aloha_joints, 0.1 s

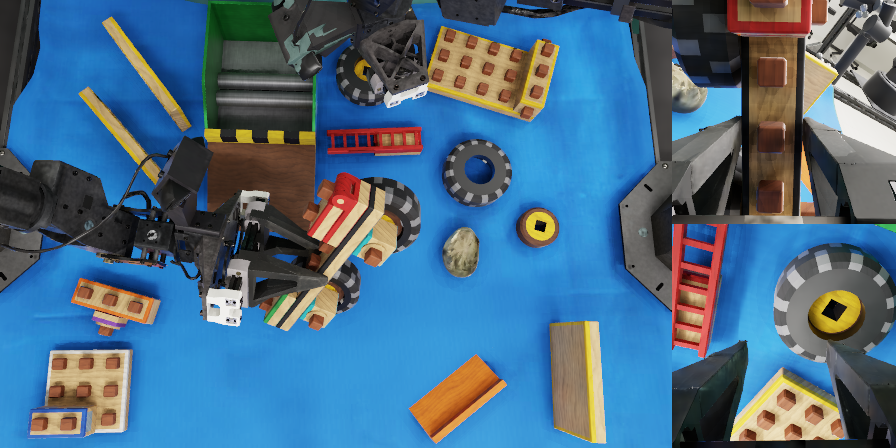R joints -24 25 -6 0 71 -44, 190 -48 91, 1 1 -100, 94 35 1, 40. L joints -7 14 54 0 -67 -33, -58 24 140, -13 -99 -2, -83 10 54, 31. Camera -134 11 681, 21 -2 -98, 1 -100 2
[-0.125, 0.246, 0.940, 0.003, -1.170, -0.576, 0.51, -0.413, 0.436, -0.111, -0.001, 1.240, -0.776, 0.65]

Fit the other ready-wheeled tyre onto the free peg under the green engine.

[-0.120, 0.236, 0.915, 0.039, -1.163, -0.934, 0.29, -0.431, 0.478, -0.062, 0.001, 1.169, -0.790, 0.66]
